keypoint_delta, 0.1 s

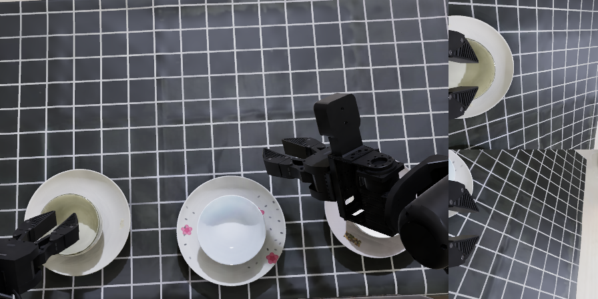R 91 904 172, -47 81 34, 84 29 46, 34. L -271 936 60, 25 84 48, 97 -22 -11, 34. Camera 1040, 0 98 19, 100 0 0

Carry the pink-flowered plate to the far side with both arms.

R514515477490493501498503498 L527497492516488505510501499
